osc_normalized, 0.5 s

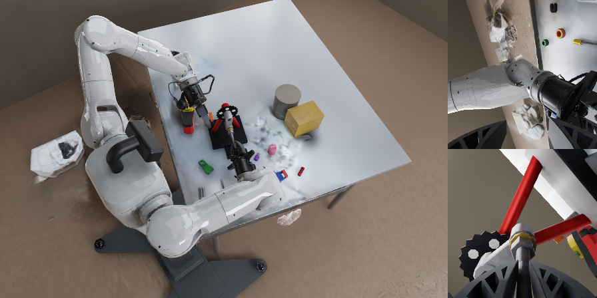R 423 62 109, 37 93 0, -63 26 -73, 10. L 333 114 266, -10 -86 -50, 29 45 -84, 42. Camera -6 -449 1199, 30 41 -86, 81 -59 0

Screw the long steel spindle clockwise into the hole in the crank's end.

[0.008, 0.002, -0.001, 0.410, 1.000, -0.007, 1.00, 0.000, 0.000, 0.000, 0.000, 0.000, 0.000, 0.04]
